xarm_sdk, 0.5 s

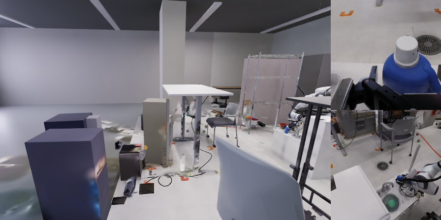R 712 -7 56, 86 18 -48, 16 -98 -8, 88. Camera 2762 2234 971, -4 -97 -24, -100 5 0
arm.set_servo_cartesian([712.2, -6.6, 55.9, -170.4, -60.6, 1.0])
arm.set_gripper_position(847)

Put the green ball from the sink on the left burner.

arm.set_servo_cartesian([682.7, -30.7, 157.3, -174.1, -47.3, 4.1])
arm.set_gripper_position(845)
